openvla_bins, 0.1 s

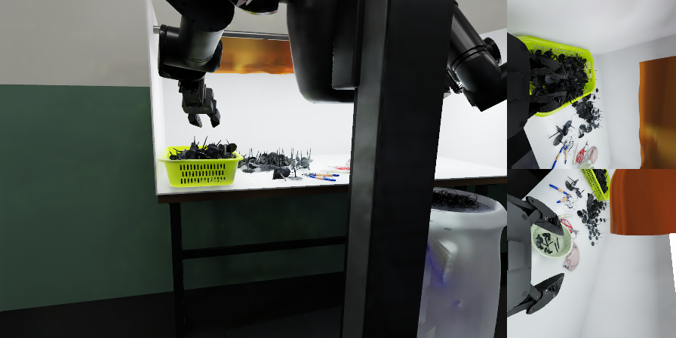R 575 -214 1228, -53 44 72, 77 -12 63, 92. L -145 -138 1002, 3 34 94, 100 1 -4, 33. Camera 245, 0 -98 -19

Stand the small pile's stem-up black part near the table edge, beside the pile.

128 128 128 128 128 128 255 137 128 131 127 135 129 95
